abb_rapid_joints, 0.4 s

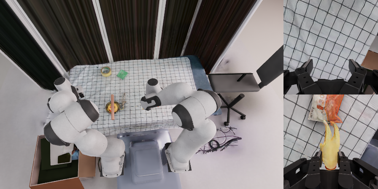R joints 52 -1 -27 -153 1 153 42, 379 -69 103, 0 1 -100, -89 -46 -1, 29. L joints -7 -4 42 -144 5 141 51, 380 509 162, 0 0 -100, -91 -41 0, 74. Camera -183 29 1250, 50 -2 -87, -6 -100 -1
T_ROB_R: MoveAbsJ [52.0,-0.6,-26.7,-153.1,0.6,153.0,42.1], vmax, fine, tool0;
T_ROB_R: g_MoveTo 28.8;
T_ROB_L: MoveAbsJ [-7.1,-4.4,41.8,-144.0,5.0,140.6,51.5], vmax, fine, tool0;
T_ROB_L: g_MoveTo 74.3;

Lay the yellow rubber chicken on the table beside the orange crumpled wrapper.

T_ROB_R: MoveAbsJ [44.1,9.7,-29.2,-139.7,8.9,147.8,25.0], vmax, fine, tool0;
T_ROB_R: g_MoveTo 0.0;
T_ROB_L: g_MoveTo 74.7;
